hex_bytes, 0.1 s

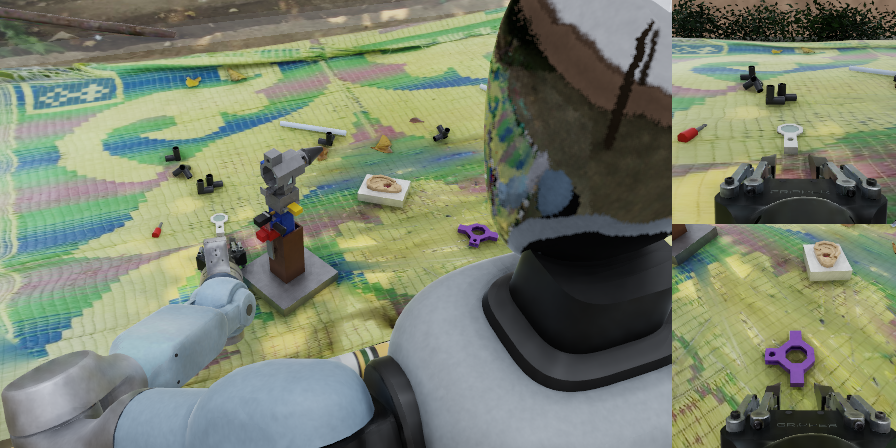R 344 847 945, -64 72 26, 38 1 92, 35. L -235 873 944, -18 36 92, 98 0 19, 35. Camera 883, 0 66 75, 100 0 0

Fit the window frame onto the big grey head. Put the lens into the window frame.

80080C825800800800AAF7FF7F9831800800800AC0
